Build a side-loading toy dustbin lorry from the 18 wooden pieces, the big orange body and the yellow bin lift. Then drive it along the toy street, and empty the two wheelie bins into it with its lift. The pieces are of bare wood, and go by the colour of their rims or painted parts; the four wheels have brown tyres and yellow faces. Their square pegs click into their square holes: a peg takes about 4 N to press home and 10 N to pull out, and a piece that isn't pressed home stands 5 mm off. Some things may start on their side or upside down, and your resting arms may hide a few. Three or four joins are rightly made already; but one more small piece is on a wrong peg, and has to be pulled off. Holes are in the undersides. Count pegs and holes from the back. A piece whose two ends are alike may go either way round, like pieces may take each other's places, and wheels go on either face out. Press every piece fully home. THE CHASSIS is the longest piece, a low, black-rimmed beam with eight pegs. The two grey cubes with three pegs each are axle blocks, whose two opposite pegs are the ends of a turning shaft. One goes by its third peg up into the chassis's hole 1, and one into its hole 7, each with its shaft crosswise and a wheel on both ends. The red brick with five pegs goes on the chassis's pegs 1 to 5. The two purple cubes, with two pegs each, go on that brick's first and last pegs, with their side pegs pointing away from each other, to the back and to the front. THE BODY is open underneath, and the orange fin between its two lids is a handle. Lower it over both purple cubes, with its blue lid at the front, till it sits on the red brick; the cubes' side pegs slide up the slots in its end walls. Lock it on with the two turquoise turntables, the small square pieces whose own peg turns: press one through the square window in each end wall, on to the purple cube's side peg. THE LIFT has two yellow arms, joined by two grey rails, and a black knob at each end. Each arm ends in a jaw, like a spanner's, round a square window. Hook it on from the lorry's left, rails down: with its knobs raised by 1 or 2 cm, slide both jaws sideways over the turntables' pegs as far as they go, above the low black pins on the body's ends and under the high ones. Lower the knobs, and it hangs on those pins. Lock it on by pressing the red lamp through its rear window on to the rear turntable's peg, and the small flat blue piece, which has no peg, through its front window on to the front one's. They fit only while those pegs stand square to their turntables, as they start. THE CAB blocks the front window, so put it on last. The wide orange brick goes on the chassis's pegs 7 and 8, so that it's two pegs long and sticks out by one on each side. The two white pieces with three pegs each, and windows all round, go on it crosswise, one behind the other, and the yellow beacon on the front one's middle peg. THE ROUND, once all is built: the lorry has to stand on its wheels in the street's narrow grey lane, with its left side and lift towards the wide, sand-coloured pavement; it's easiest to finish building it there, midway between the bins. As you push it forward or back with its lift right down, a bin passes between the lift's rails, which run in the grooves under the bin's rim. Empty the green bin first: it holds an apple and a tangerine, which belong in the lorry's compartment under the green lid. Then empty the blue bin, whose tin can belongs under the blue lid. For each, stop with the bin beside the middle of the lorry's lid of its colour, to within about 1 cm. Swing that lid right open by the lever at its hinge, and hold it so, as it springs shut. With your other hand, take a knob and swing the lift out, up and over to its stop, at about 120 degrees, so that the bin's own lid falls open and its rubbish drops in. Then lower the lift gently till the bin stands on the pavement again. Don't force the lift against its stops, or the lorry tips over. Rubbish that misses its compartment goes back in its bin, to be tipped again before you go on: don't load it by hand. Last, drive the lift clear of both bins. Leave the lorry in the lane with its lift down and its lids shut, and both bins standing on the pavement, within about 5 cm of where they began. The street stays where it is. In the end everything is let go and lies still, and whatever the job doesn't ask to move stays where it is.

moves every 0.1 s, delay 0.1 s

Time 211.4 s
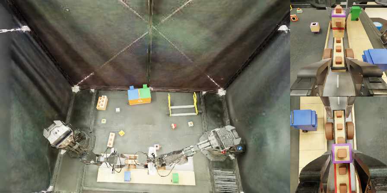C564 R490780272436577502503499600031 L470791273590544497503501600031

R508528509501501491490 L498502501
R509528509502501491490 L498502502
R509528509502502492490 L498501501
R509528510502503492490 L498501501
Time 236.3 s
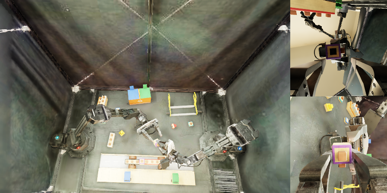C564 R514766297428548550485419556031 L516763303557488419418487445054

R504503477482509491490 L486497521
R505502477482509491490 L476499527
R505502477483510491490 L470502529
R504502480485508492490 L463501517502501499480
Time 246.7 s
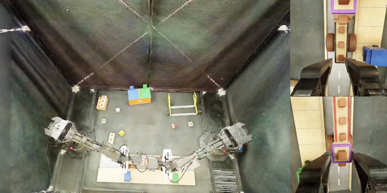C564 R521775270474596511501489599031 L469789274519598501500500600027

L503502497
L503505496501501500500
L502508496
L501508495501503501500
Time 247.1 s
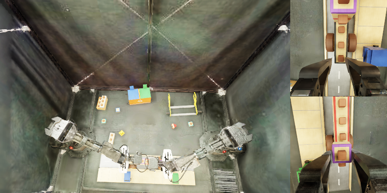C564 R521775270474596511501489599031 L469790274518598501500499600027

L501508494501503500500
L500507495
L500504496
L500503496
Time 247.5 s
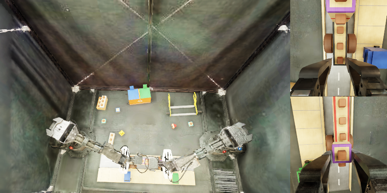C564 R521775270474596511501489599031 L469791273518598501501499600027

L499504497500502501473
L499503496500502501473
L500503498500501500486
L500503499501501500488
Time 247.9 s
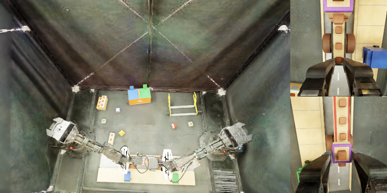C564 R521775270474596511501489599031 L469791273518598501501499600013

L500502498501502500488
L500503499501501500488
L500503498
L499503498
L500502498
L500503498
L500503498
L500503498
L500502499
L500503498
L500503499
L499503499
L500503499
L500503497
L500503498
L500503498
L500502498
L499504498
L500503498
L500502498
L500503498
L500503498
L500503498
L499503499
L500502498
L500502498
L500502498
R503500501499501498490 L500503498
R505497499497500498490 L500503498
R503499501 L500503499
R502502502 L499503498
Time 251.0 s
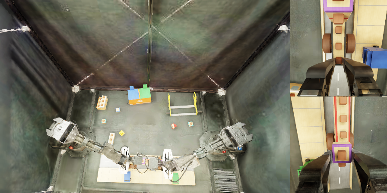C564 R522775270476597509501491600031 L469791273518598500501499600013

R501507502 L500503498
R502508501 L500502498
R504510502 L499503498
R505512502501500497490 L499503498
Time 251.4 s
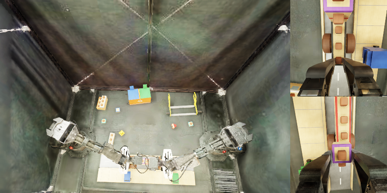C564 R522776269475596508501492600031 L469791273518598500501499600013

R505510506502501497490 L499503496
R504509511503501497490 L498503494500502501490
R505509514503501497490 L498503492
R506507516502501498490 L497503491
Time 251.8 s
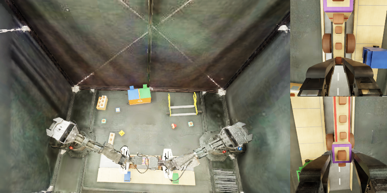C564 R522777271476597510502491600031 L469791273518598501501499600013

R505505511 L496504491
R504503507 L497503493
R506504501 L496504492500503501490
R509506500501499498490 L495505493500503502490
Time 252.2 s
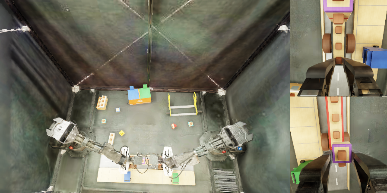C564 R523777273476597510503490599031 L469791273518598501501499600013

R511505494 L497504496
R512505491500498498490 L497505499501501502490
R510505492 L496506500
R508505496 L497504498
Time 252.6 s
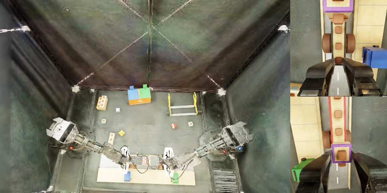C564 R525777272476597509501491600031 L469791273518598500501499600013

R506507500 L497504497
R505507502 L496505496501502501490
R505507502 L496504496
R505507502 L497504496
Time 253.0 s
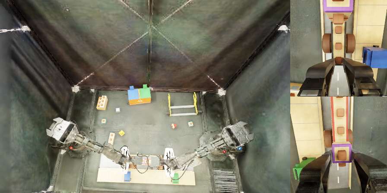C564 R525777271476597509501491600031 L469791273517598500501499600013

R503507502497501501490 L499503496
R500505502493502507490 L502501498501501500490
R501510503492502507490 L502502499
R505516502493501505490 L502503501
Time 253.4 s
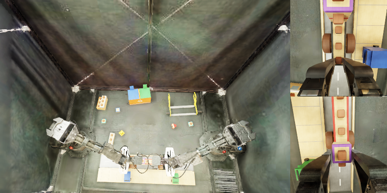C564 R524777271469595503503498600031 L469791273517598500501499600013

R508518502498500502490 L502503501
R511521501503500500490 L501503500
R511521501505500498490 L501503500
R512523503500500495490 L501503501
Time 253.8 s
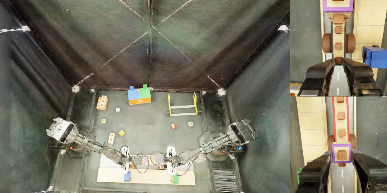C564 R524778271461592501503500600031 L469791273517598500501499600013

R513524506496500493490 L501503500
R512524505496500493490 L500504500
R511523503498501489490 L501504501
R508523503501501485490 L501503500
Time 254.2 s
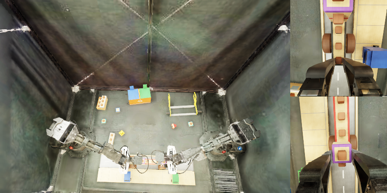C564 R524777271461592495502506600031 L469791273517598500501499600013

R511524502504500487490 L501503500
R513523501506500493490 L502503499
R512524501506500494490 L501504501
R513524502504500494490 L500503501
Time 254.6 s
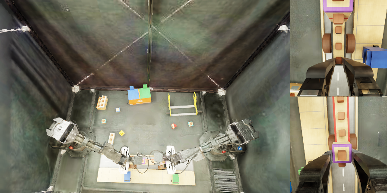C564 R524778271464593498503503600031 L469791273517598500501499600013

R513524502503500493490 L501503501
R513523502502500493490 L501504500
R512523503503500492490 L501503501
R512523502502500492490 L501503500
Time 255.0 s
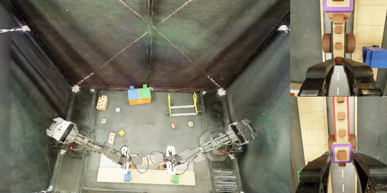C564 R524778271463593498503503600031 L469791273517598500501499600013

R513523502502500492490 L501503499
R513523502502500492490 L501504500
R509516501501500494490 L502502500
R506510501501500496490 L503500499
R504505499501499497490 L503499499501501499490
R502503499501500498490 L504499499
R500500498500499499490 L504498499
R499498497500499500490 L504498499500502498490
R497496497 L505497499
R497493497 L504498499
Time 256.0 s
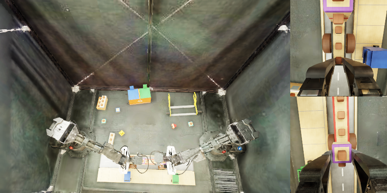C564 R524777271464593498503503600031 L469791273517598500501499600013

R498491497 L504499499
R498490497 L504498499
R498492497 L503498499
R498494498 L504498499
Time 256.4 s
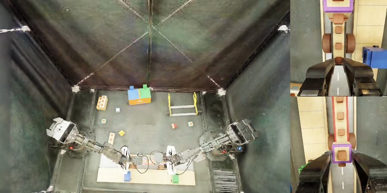C564 R524776271465594499503503600031 L469791273518598500501499600013

R498496497 L504498499
R497495497 L504498499
R498498498 L504498499
R499498498 L504498499
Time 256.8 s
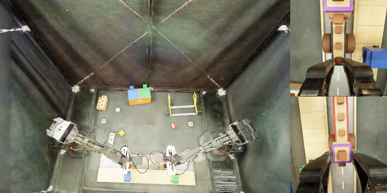C564 R524775271464593499503503600031 L469791273518598500501499600013

R499499498 L502499499
R499498498 L503498499
R499498498 L504498499
R499499498 L503498499
R499498498 L504498499
R499499498 L504498499
R499499498 L503498499
R498498498 L503498499
R499498498 L504498499
R499498498 L503498499
R499499498 L503498499
R499499499 L504497499
R500499498 L504498499
R499498499 L504497499
R499500498 L503498499
R499499498 L504497498
R499499498 L504498499
R498499499 L503498498
R499499498 L503498499
R499499497 L504498499
R498499497502499499490 L504497499
R497501497504499496490 L503498499
R496503496508499493490 L504498499
R496504497510499491490 L504498499
R496504497509499492490 L503498498
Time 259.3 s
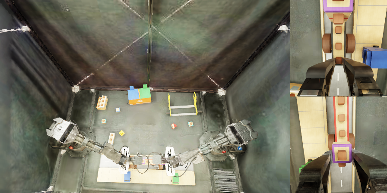C564 R523774270470595505501495600031 L469791273518598500501499600013

R497505497507499493490 L503498499
R499507499504500496490 L503498500
R500509500502501498490 L504498499
R502511500 L502500499
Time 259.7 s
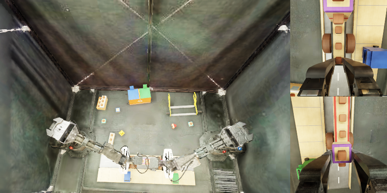C564 R523775270475596510500490599031 L469791273518598500501499600013

R503512499501500498490 L501500499501501499490
R503511505502500497490 L501499496500501499490
R503510511502501497490 L500500493500502499490
R504509514502502497490 L500500492
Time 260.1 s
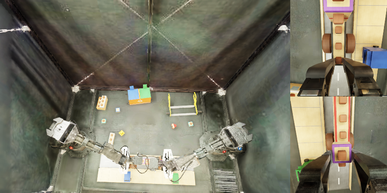C564 R523776270476596510500489599031 L469791273518598500501499600013

R505507517502501498490 L498500491499502500490
R504505512 L499500491
R503503507 L499500492
R505505503 L497502493
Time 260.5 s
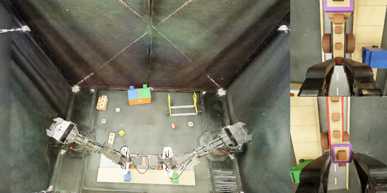C564 R523777273477597511501489599031 L469791272518598500501500600013

R508505500 L496503494500502501490
R510506497 L495504496
R511506495500500497490 L496504499501502502490
R510507495 L496504499
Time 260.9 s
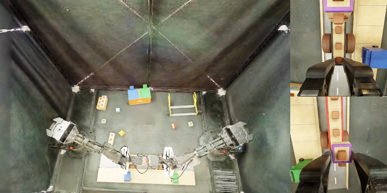C564 R524777273476596511501489599031 L469791272518598500501500600013

R508508497 L497504498
R506508500 L497504498
R506508500 L496504497
R504508503498501501490 L498502497501502500490
R501507504495502505490 L500502497
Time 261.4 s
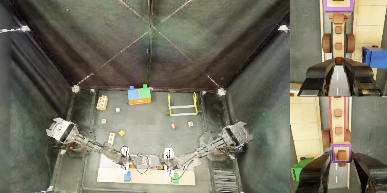C564 R525777272475596510500490600031 L469791273518598500501500600013

R501507504492502507490 L500501497
R503509505492502507490 L500502498
R504510502495501503490 L500501498
R504511500 L502501499
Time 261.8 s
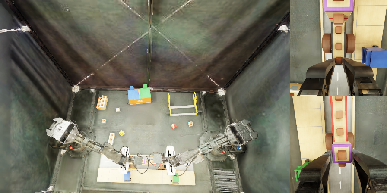C564 R524778272466594501502500600031 L469791273518598500501500600013

R505514499 L501503501
R508516500500500496490 L501504502
R511521501503500496490 L500504502
R512521502506501497490 L500502500
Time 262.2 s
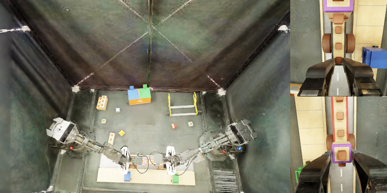C564 R524779272465594501502500600031 L469791273518598500501500600013

R511519502505500497490 L499503501
R512518503500500496490 L499504501
R513518505494501495490 L499503500
R510514504495501491490 L498504501
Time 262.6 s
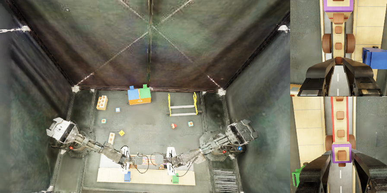C564 R525780272463593500502501600031 L470791273519598500501500600013

R508514503498501487490 L498503501
R509514502502501490490 L498503501
R512515501505501495490 L497504501
R511515501505501496490 L498503501
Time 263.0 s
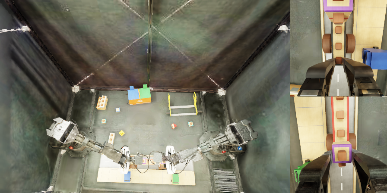C564 R525780272467594499502502600031 L470791273519598500501500600013

R511514502504500496490 L498503500
R510514502502500495490 L498503500
R511514502502500495490 L497504500
R510515502502500495490 L498504500
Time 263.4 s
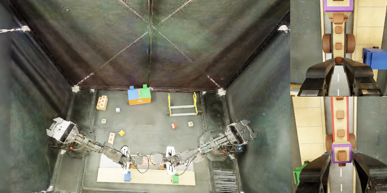C564 R525780272466594500502500600031 L470791273519598500502500600013

R510514503502500495490 L497504500
R511515502501500495490 L498504500
R510514502501500495490 L497504501
R511515502501501494490 L497504501
R510514502501501495490 L498503501
R510514502502501495490 L498504500
R510514502502500495490 L498503501
R511515502502500494490 L499502500
R510514502502500495490 L497504500
R511514502501500494490 L498503500
R510514502501500495490 L499503501
R511515502502501494490 L497504500
R510514502501501495490 L497504500
R510514502502500495490 L498503500
R510515502502500494490 L498503500
R510514502501500495490 L498503500
R511515503502501494490 L497504500
R510514502501501495490 L497504501
R511514502502500495490 L498503500
R510514502501500495490 L498503500
R503506500501500498490 L500500499501501500490
R496496497499500501490 L503497498500501498490
R497497497 L504496498500501498520
R497498497 L503497498500501499520
R497498498 L503497498500501498515
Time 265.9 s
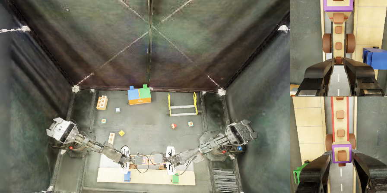C564 R525780272466594500502501600031 L470791273518598500502499600030

R498499498 L503497498
R498499499 L504496497
R498499498 L503497498
R498499498 L502498498
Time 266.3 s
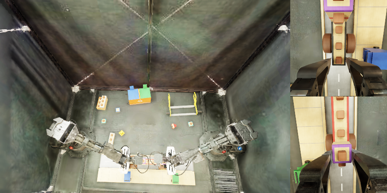C564 R525780271466594500502501600031 L470791273519598500502499600032

R497498498 L502497497
R498499498 L502497497
R497499498 L503497498
R498499499 L503496497
R498499498 L500486496
R497499498 L498475495
R498499498 L497462494
R498499499 L499455493499501498500
R492500500 L501452498499500498500
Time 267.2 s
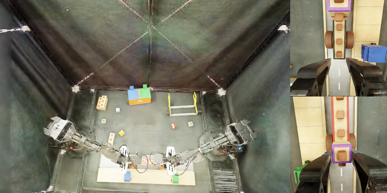C564 R525780271466594500502501600031 L468782273517598501502499600032

R484500500 L503452502499498497500
R481502500 L505453505499497497500
R478501501500501501490 L505468519499492497500
R475500501 L506481533499487498500
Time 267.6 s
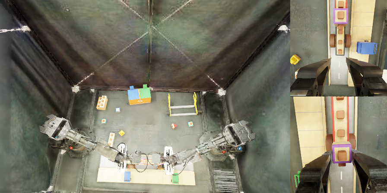C564 R520780271466594500502501600031 L467770275517598501499499600032

R478500500 L506490535500486498500
R476498501 L505494536500484498500
R475499502500501501490 L504495538500484498500
R477499502 L503496534500486498500
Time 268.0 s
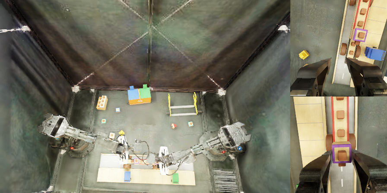C564 R513780272466594500502501600031 L469767288518598504481499598032

R477499501 L504497536500485499500
R476499501499500501490 L504497537501484499500
R477498501 L503497534501486499500
R478497501 L504497535501486498500
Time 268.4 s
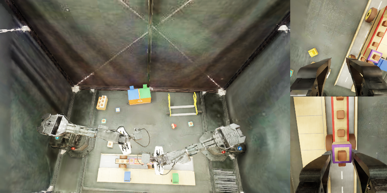C564 R506780272465594500503501600031 L470767300517598508463499593032

R479498500499501502490 L506496537500485498500
R481498501 L506496534500486498500
R487498500500500502520 L507496536501485498500
R493498500500500501520 L508497538501484498500
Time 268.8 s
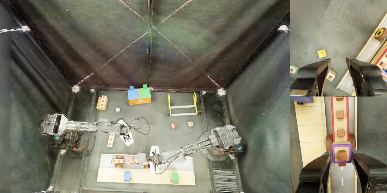C564 R501780272464593500503502600033 L470767312516598510448499585032

R496499500500500501516 L507496535501486498500
R496499501 L506497536501485499500
R498501500 L507496538501484499500
L507496535501486498500
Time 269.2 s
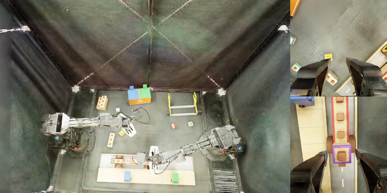C564 R500780272464593499503502600049 L471767324514598513433499574032

R498501501 L507496537501486498500
R497499500 L507496539501485498500
R498500501 L506496536501486499500
R500490499 L505495538501485498500
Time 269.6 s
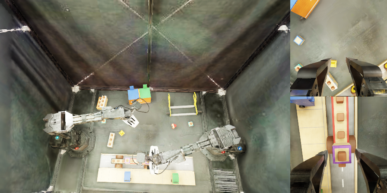C564 R500779272463593499503502600049 L472766336511598516421499561032

R504481498 L506495541501484498500
R505478497 L505496536501486499500
R507474504499501501500 L505495537502486499500
R509471509499503501500 L506495539501484498500
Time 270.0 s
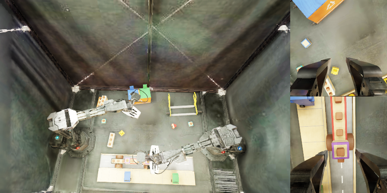C564 R502775273465594500504502600049 L473766348509598517412499547032

R509475509 L505495537502486498500
R511487521499506498500 L504495535502487498500
R512497531498510496500 L505495533502487499500
R516505538498512495500 L506494535501486498500
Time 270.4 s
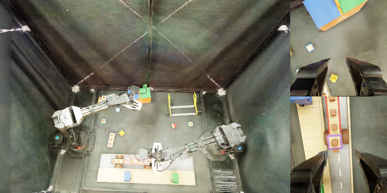C564 R505769278466594501510502599049 L474766359506598519405500532032

R514506530499509496500 L504495528501490499500
R514505529499509496500 L504494528502490499500
R517507531499510495500 L505495529502489499500
R518507539498512494500 L504494534502487498500
